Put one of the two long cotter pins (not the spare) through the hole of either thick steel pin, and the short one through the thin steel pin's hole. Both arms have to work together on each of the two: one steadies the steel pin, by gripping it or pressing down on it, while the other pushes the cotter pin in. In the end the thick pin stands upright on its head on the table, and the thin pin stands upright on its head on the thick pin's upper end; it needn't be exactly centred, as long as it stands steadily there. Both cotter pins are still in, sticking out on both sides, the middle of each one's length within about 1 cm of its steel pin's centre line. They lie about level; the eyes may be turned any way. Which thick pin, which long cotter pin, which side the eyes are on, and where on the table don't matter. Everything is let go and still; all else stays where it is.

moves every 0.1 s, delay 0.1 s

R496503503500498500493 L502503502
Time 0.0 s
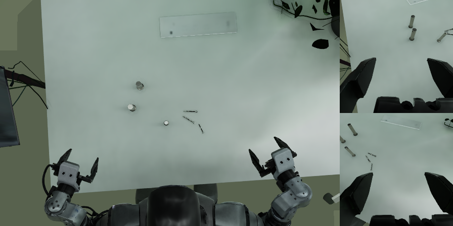C586 R572728240463559572591505542081e576726177 L434732231526559576594502467082e439731171

R491507505500496500493 L505506505
R488510507499494499500 L507508507501499500500
R488510507499494499500e501497498 L507508507
R488510507499494498500e503495498 L506508507501498500500e505502496
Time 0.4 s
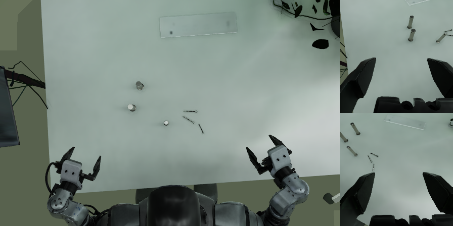C586 R569731242461560570589505546075e576726178 L437734233527558577594501467082e440732171

R485509507500492499500 L506508507e504501495
R489507506500494499500 L509506505
R490507505500494499492 L508506506502501500492
R489508506500494499492 L509507507502500501492
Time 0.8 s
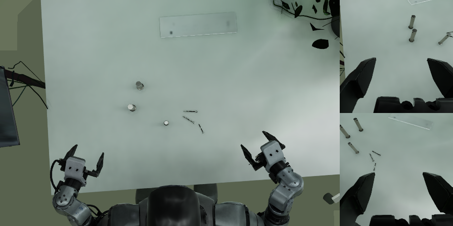C586 R565734244456561566585505552072e576726178 L438737235525558578595501469079e442733171

R488509507500493499495 L510509508502500500495
R488510507500493499500 L509509509
R488510507499493498500 L507510509501499501500
R488509508500493498500e505496505 L508509509502499502500
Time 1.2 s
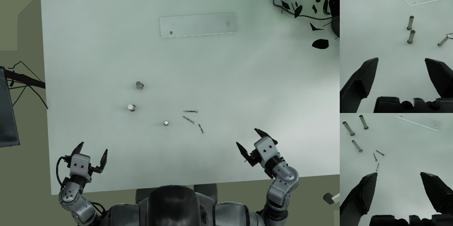C586 R560738247451561562580504560068e576726179 L441741238525556579595500470075e444736171

R491507506500495498500e505495503 L507507507e504500495
R490507505500494499491 L507506507502499501494e503499495
R488507506500493499491 L511507508502500500494
R487508507500492499495 L511509510
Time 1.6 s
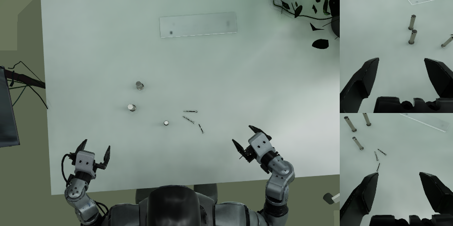C586 R557740249448562558577504564060e577726181 L443743240522556580596501472070e446737170

R487509507500492499500 L511509510502500500500
R488510507500492498500 L510509510502500500500
R489509507500493498500 L509508509502499501500
R489509507500493498492 L509509509502499501493
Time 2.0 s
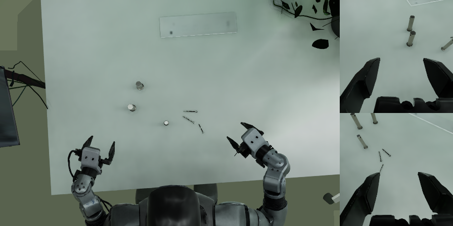C586 R553744251443563553570504571059e578726184 L446747243523554581596500473069e449738170

R489509507500493498492 L509509509503499501493e505501497
R489509508500492498495 L510509510503499500500e505501496
R488509508501492498500 L511510510
R488509507501492498500 L513509511503500499500
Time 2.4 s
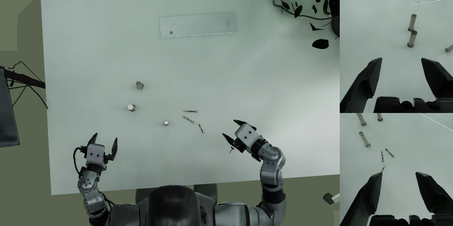C586 R549747253440564547564504577052e578727188 L449751246521553582597501475063e451739170

R490507506501493498500 L510507509
R490507506500493498491 L508507509503498500494
R489507507501492498491 L509508510503498500494
R488508508501492499494 L510509511503498500500
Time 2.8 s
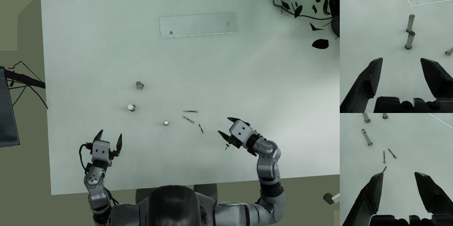C586 R544751256436565542557503582044e578727192 L452755249520551584597499478057e453741170

R488508508501492499500 L511508511e502501501
R488508508501492498500 L511508510503499500500e502501501
R490507506501492498500 L511506509
R490507506501492498492 L512506509503500499494
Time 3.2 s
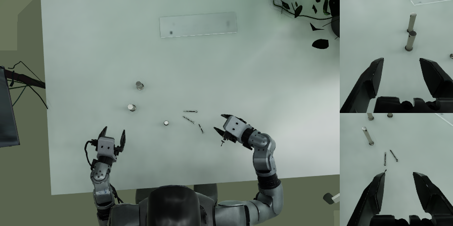C586 R540754258434566536550502587042e577728197 L455759252518550585598499479056e455742171

R489507507501492499492 L510507509503500500494
R488507508501492499495 L510507510503499500500
R487508508501492499500 L511507511503499500500
R487508507501492499500 L511507511503499500500
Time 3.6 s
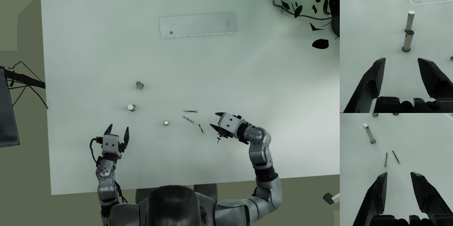C586 R537757260432567531543502590036e576728201 L457762254517549586598499481052e457743171

R487507507501493499500 L510507510
R488507507501493499491 L510506510503500500495
R488507508501493499491 L509505510503500500495
R488507508502492499495 L509504510503499500500
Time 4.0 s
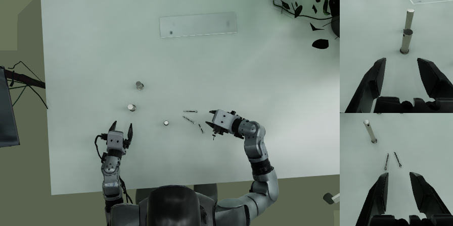C586 R533761262431568525536502593028e574729205 L460766257516548586598499482047e459744173

R488507508502493499500 L508503510503499500500
R489506507502493499500 L509503509503500500500
R489505507501494500500 L508502509
R490504506501495500500 L508501508503500500500
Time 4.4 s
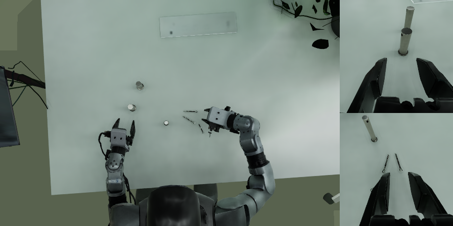C586 R530764264430568520529502596027e572730209 L462768259515547587599499483047e460745175

R491503506502495500500 L507500508
R494500505502496500500 L506499505
R494499505502496500494 L505498506
R494500505502497500494 L505497506
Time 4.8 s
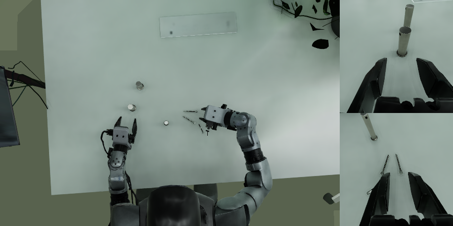C586 R528767265430569517525502597025e570731211 L463770261515546587599499484047e461746176

R494501505502497501500 L505497507
R494500505502497501500 L505497506
R494499505503497500500 L505498506503500500500
R494499505503496500500 L505497506503500500500
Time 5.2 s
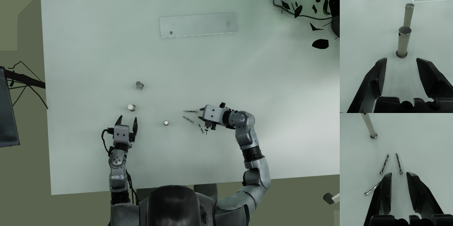C586 R527769265430569515523502597022e569731213 L463771262515546588599499484047e462746177

R495499505503497500500 L505497506
R495498505502497501500 L504496506
R495497505502497501500 L504496506
R494497505502497501500 L505495506
